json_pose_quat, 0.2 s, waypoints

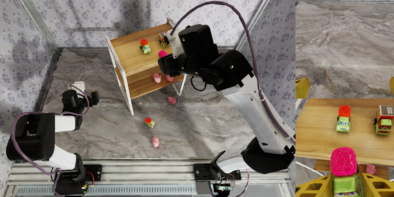R 302 -69 393, 67 43 -60, 53 -85 -3, 29. L 380 321 69, 89 3 -45, 4 -100 2, 93. Camera -112 -4 852, 50 0 -86, -1 -100 -1
{"right": {"position": [0.302, -0.069, 0.393], "rotation": [0.134, -0.863, -0.239, -0.425], "gripper": 0.029}, "left": {"position": [0.380, 0.321, 0.069], "rotation": [0.002, -0.852, -0.021, -0.523], "gripper": 0.093}}

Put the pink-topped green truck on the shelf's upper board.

{"right": {"position": [0.341, -0.075, 0.394], "rotation": [0.086, -0.880, -0.171, -0.435], "gripper": 0.024}}
